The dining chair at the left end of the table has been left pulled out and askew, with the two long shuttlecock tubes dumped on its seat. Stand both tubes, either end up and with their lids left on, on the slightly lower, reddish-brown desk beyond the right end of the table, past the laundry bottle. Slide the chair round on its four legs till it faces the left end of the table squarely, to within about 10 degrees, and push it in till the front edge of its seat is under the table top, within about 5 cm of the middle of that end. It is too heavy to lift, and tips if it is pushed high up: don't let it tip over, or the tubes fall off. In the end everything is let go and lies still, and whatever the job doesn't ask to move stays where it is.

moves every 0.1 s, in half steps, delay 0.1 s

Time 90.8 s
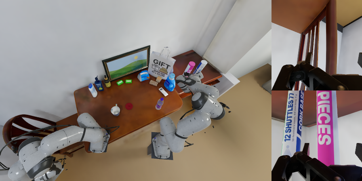C559 R657745462526553581405500530088e615661325 L292831254448564556441521422089e362684257

L486504476
L485504479
L486506486
L489508494
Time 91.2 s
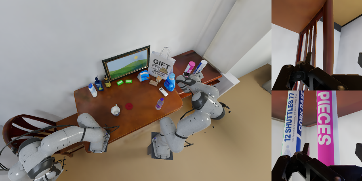C559 R657745462526553581405500530088e615661325 L291830251446564555442519421089e363684257

L492510501
L495510503
L498508502
L500504500
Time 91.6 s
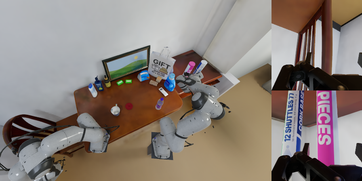C559 R657745462526553581405500530088e615661325 L290831251446564555442519421089e362685256

hold
hold
hold
hold
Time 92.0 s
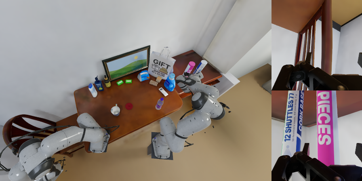C559 R657745462526553581405500530088e615661325 L290832251446564555442519421089e362685256

hold
hold
hold
hold
